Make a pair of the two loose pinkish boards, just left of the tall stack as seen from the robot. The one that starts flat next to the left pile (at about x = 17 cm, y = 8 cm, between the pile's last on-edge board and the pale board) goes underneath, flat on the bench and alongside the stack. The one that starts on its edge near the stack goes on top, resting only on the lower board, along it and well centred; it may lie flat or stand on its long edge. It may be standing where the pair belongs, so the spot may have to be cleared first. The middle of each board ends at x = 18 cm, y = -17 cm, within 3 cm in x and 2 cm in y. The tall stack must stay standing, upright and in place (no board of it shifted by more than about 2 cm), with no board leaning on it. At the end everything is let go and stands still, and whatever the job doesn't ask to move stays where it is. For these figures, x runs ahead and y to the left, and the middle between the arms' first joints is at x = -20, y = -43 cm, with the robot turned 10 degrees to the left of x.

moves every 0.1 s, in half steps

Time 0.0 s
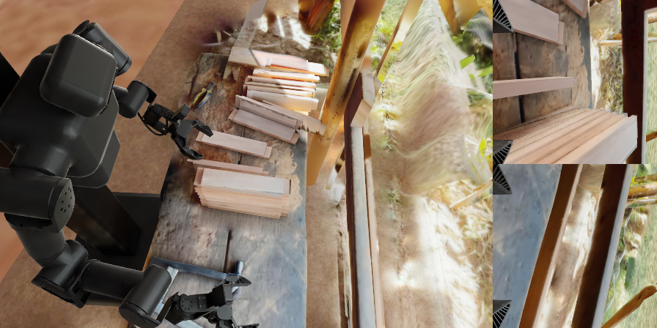C558 R510751282581557514518497402108e378714304 L468751421580556478476496403108e341683455

L502502498500500506500
L506506498503498512500
L514502495505498518490e536534521
L517504491506498522490e554550520
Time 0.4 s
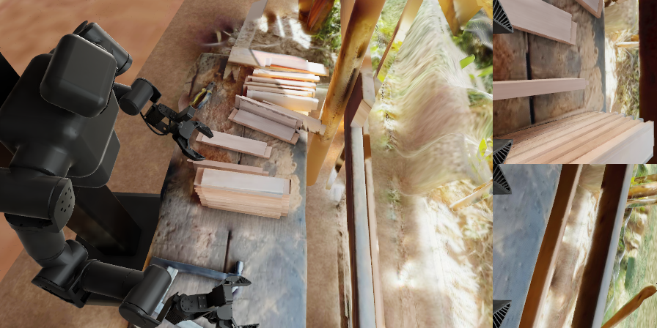C558 R510751282581557514518497402108e378714304 L468754421573566481478496402105e346688455

L523502488506500524484
L525502488506498528488
L529498492508496527485
L535496491508496523490e618590443
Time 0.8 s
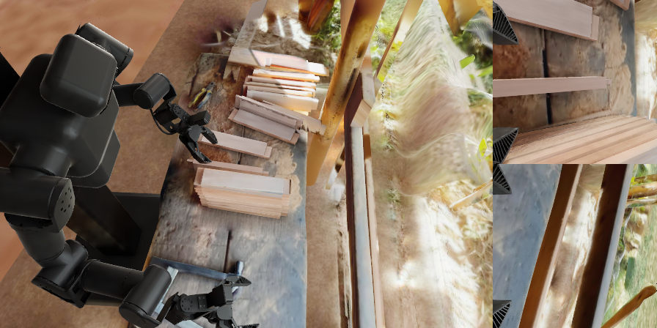C558 R510751282581557514518497402108e378714304 L470757418556581486480497402088e361703450

L535498489506496524486e636568490
L532504496508498527490
L526510502511498533486e659528556
L526510504511498537490e663514566
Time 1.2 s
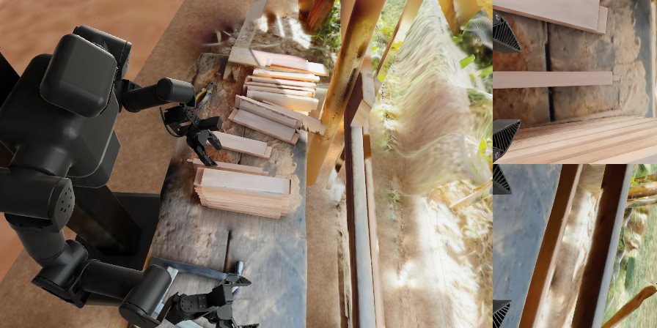C558 R510751282581557514518497402108e378714304 L473759415546588489482497402073e381711452

L525504508509498533493e640500568
L523504514511498533490e638474602
L519508517511498533492e636448622
L515514513512498527494e616438602
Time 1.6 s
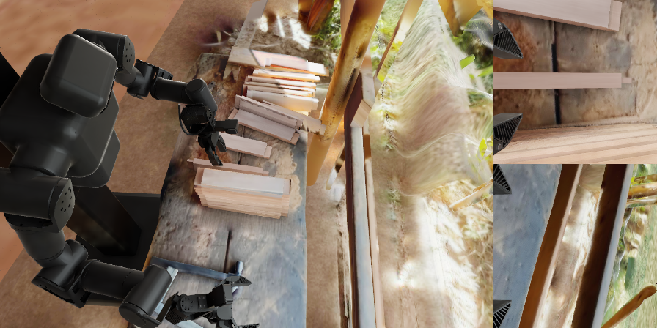C558 R510751282581557514518497402108e378714304 L477760415527596493484497401063e404706468

L510512501509500519492
L510510497507502519494
L508506499505502512495e556466524
L508502505
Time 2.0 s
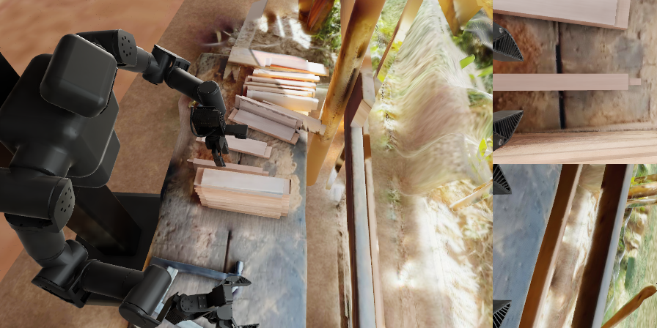C558 R510751282581557514518497402108e378714304 L478761415517598497484500401057e418698476

hold
hold
hold
L510520501
L520538500500498500500
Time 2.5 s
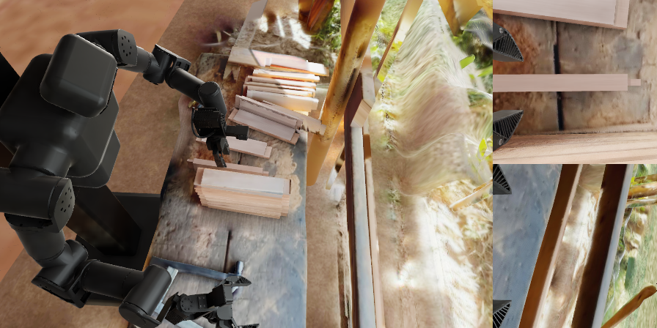C558 R510751282581557514518497402108e378714304 L480764415517598497484500401057e419698476

L514554497500498500491
L508556497500498500491e512492503
L500550498500500502493e515488509
L502540506502502500492
